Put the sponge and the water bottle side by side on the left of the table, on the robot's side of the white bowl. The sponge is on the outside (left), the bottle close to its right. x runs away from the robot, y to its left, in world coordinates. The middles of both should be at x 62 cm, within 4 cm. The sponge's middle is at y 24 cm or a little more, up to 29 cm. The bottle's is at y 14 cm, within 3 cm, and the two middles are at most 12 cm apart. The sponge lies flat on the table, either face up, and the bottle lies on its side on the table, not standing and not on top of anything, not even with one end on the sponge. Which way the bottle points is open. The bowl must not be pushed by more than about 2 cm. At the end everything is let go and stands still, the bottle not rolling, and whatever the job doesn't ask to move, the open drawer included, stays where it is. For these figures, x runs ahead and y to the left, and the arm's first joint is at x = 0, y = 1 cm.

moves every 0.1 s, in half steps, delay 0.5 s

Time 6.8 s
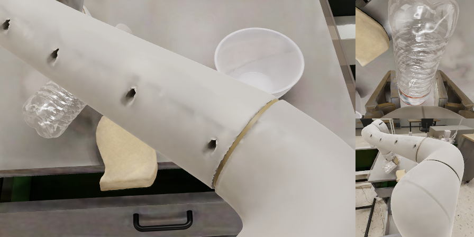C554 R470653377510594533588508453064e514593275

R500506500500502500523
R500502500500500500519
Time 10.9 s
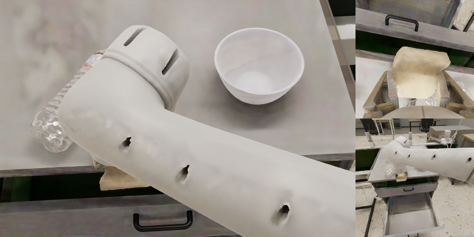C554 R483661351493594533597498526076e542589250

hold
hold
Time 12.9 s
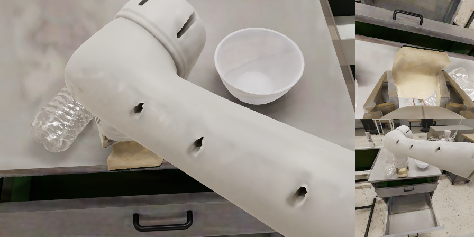C554 R487651353493594533597498526075e542589251

R391500542500528498490
R389514540500534498490
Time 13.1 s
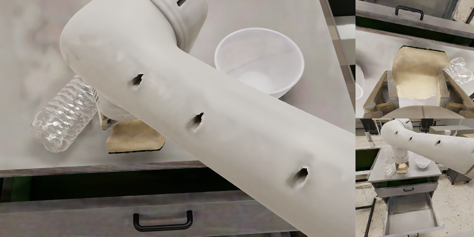C554 R484641357494594533597498524075e538589255

R391524538500538498490
R403550535500540498490
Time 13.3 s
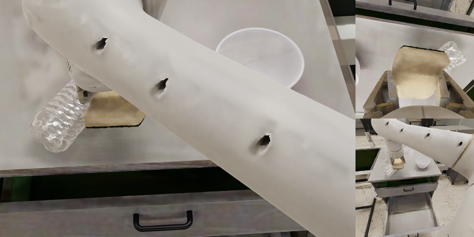C554 R478638361495594534598498519075e533589259

R414572530500540498490
R447580519498528498490
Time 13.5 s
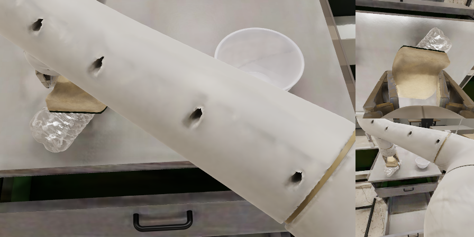C554 R465637367499594534600498507075e521590268

R473580510498518498490
R494564505500510498490
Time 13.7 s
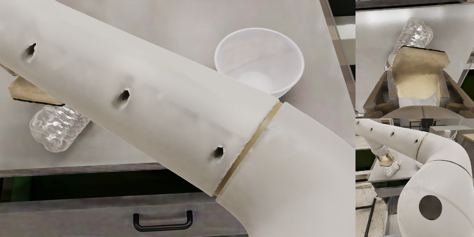C554 R454638370504594534600498492075e510592274

R500550502
R502530500
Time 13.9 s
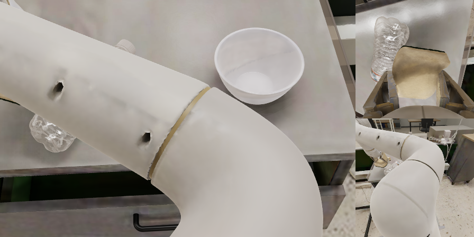C554 R447643373508594533598499480075e502594278

R502520500
R500512500e511506507
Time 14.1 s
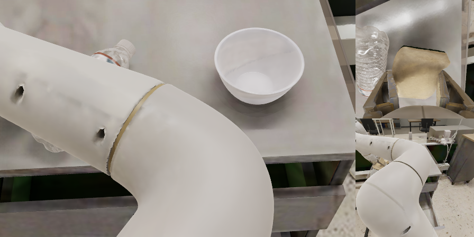C554 R442651374511594532596498471075e496596281

R502504500e511504507
hold
